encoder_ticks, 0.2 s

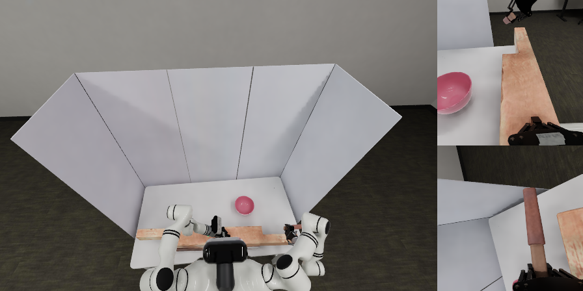R joints 45 63 119 -112 -50 91 -81, 267 -420 219, 74 -1 -67, -66 20 -73, 24. L joints -93 -99 -140 79 87 -39 -183, 253 -53 157, -2 -71 -70, -100 2 0, 0. Camera -77 34 1421, 66 -4 -75, -5 -100 1
2560,2766,3407,770,1483,3088,1121,24,987,919,458,2948,3041,1604,-38,0

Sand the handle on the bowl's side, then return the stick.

2499,2779,3453,831,1471,3108,1210,0,985,919,461,2949,3041,1608,-40,0
